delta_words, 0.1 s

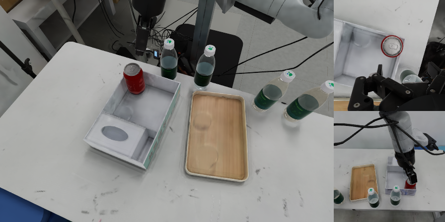R -74 382 417, -26 97 1, 6 0 100, 84. Camera 595, 0 89 46, 100 0 0

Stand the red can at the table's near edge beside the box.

R left 25 down 24 near 10 tipright 3 open 1
